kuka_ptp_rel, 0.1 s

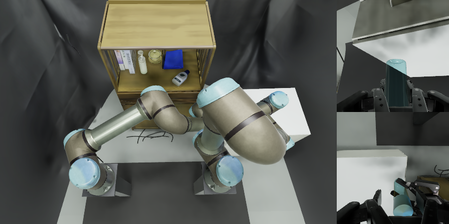R joints 29 -95 144 -144 -81 -60, 318 -519 186, 18 0 -98, 0 100 0, 63. L joints 27 -13 60 -191 -135 27, 353 -515 84, -36 -83 -43, 92 -40 -1, 38. Camera -138 -41 1168, 46 -1 -89, -2 -100 0

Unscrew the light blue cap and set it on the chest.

R: GRIP(63.6)
L: PTP_REL {A1 -0.36, A2 0.32, A3 -0.17, A4 0.37, A5 -0.86, A6 0.88}
L: GRIP(0.4)
